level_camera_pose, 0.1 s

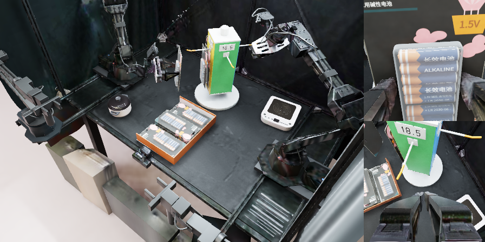R 287 607 918, -27 80 53, 89 1 45, 0. L -28 760 1044, 98 10 16, 16 3 -99, 50. Camera 963, 0 73 69, 100 0 0
R572652480473580553589501545000 L493690511598510516516503401050

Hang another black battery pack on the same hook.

L496690513598504518518504402037
